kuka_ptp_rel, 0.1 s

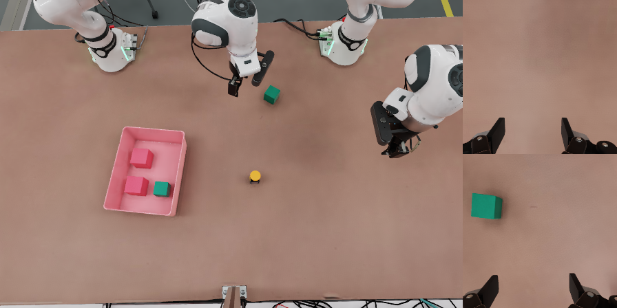R joints 36 24 31 -104 -14 124 10, 278 47 181, 1 -1 -100, 90 -44 1, 85. L joints -18 0 14 -128 1 128 85, 525 502 211, 0 0 -100, -100 -2 0, 70. Camera 849 24 1054, -33 -1 -94, 2 100 -2

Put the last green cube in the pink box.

R: PTP_REL {A1 1.27, A2 1.44, A3 -0.04, A4 2.04, A5 -0.55, A6 -0.74, A7 1.79}
R: GRIP(85.8)
L: GRIP(70.2)
